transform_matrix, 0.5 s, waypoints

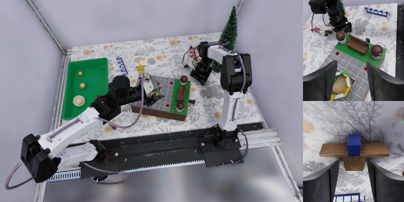R 381 -321 14, 1 3 -100, 82 -57 -1, 52. L 198 -18 264, 29 -94 -19, -94 -24 -24, 54. Camera -167 44 881, 46 -3 -89, -11 -99 -2
right matrix: 0.572 0.820 0.011 0.381 0.820 -0.572 0.027 -0.321 0.028 -0.007 -1.000 0.014; gripper: 0.052
left matrix: -0.178 -0.941 0.287 0.198 -0.243 -0.241 -0.940 -0.018 0.954 -0.237 -0.186 0.264; gripper: 0.054

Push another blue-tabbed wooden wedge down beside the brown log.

right matrix: 0.571 0.821 0.017 0.380 0.820 -0.571 0.029 -0.321 0.033 -0.003 -0.999 0.023; gripper: 0.000
left matrix: -0.189 -0.935 0.300 0.210 -0.223 -0.257 -0.940 -0.043 0.956 -0.245 -0.160 0.266
